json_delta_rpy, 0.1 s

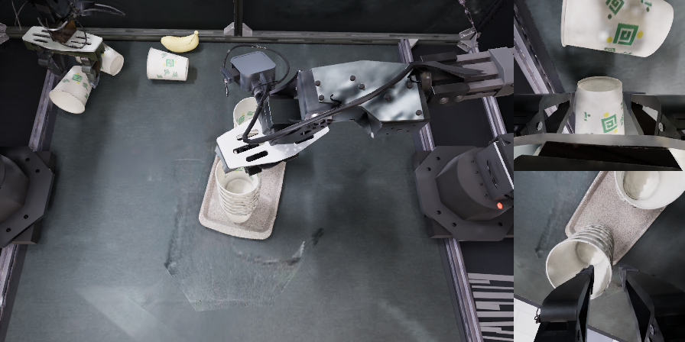R -11 -27 205, 15 23 -96, 42 -89 -15, 24. L 264 352 41, -11 2 -99, -21 -98 1, 56. Camera -244 0 711, 40 -5 -92, -2 -100 5

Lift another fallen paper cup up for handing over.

{"right": {"position": {"x": 0.2, "y": 0.7, "z": 2.0}, "rotation": {"roll": 0.2, "pitch": 0.0, "yaw": -0.1}, "grip": 0.40}, "left": {"position": {"x": 0.6, "y": -3.7, "z": 5.9}, "rotation": {"roll": -0.5, "pitch": 0.3, "yaw": 0.4}, "grip": 0.72}}
